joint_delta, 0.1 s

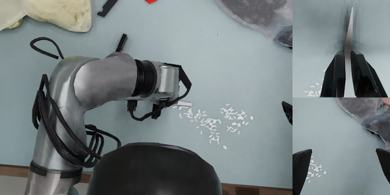R joints -9 -46 -47 -40 7 79 77, 243 -268 167, 73 34 -60, 42 -91 -1, 82. L joints -120 17 -122 6 84 -43 14, 236 -8 15, -1 -9 -100, 100 0 -1, 8. Camera 112 23 687, 18 2 -98, 12 -99 0

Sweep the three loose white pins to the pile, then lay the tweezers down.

L481503498513511498536492
